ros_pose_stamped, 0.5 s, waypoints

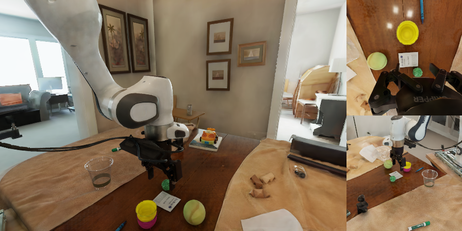R 483 -65 70, 0 -1 -100, -19 98 0, 89. Camera 204 -449 435, 63 73 -27, 75 -66 -1
pose: {position: {x: 0.4826, y: -0.0646, z: 0.0698}, orientation: {x: 0.098, y: -0.995, z: 0.002, w: 0.002}}
gripper: {position: 0.0892}

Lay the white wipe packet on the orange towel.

pose: {position: {x: 0.4929, y: -0.0751, z: 0.0556}, orientation: {x: 0.130, y: -0.991, z: 0.000, w: 0.001}}
gripper: {position: 0.0889}
